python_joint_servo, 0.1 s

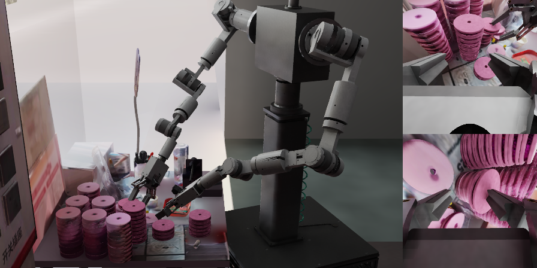R joints 138 -94 -133 -31 15 24 -62, 597 -46 83, 63 33 -71, 63 32 71, 64. L joints 67 73 -35 -71 -1 22 -43, 542 168 150, 54 -52 -66, -68 -74 2, 74. Camera 949 1670 1020, -33 -88 -34, -94 35 0
right.servo_j([2.402, -1.633, -2.318, -0.535, 0.264, 0.426, -1.075])
right.gripper.move(0.064)
left.servo_j([1.170, 1.281, -0.613, -1.232, -0.021, 0.378, -0.746])
left.gripper.move(0.074)

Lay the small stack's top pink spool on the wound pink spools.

right.servo_j([2.376, -1.629, -2.304, -0.550, 0.192, 0.371, -1.030])
right.gripper.move(0.058)
left.servo_j([1.173, 1.289, -0.619, -1.225, -0.016, 0.372, -0.749])
left.gripper.move(0.073)
